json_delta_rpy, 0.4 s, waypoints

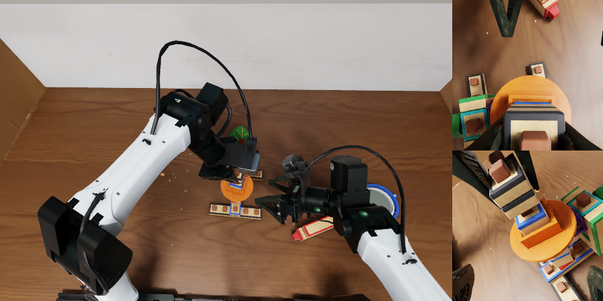R 259 -76 187, 28 87 -41, 74 -47 -47, 79. L 295 -2 203, -15 -52 -84, -96 26 1, 32. Camera 54 4 754, 49 3 -87, 3 -100 -2

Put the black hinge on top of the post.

{"right": {"position": {"x": 0.1, "y": 0.1, "z": 0.0}, "grip": 0.88}, "left": {"position": {"x": 12.1, "y": 2.0, "z": 1.4}, "rotation": {"roll": 2.5, "pitch": -1.1, "yaw": 1.8}, "grip": 0.00}}
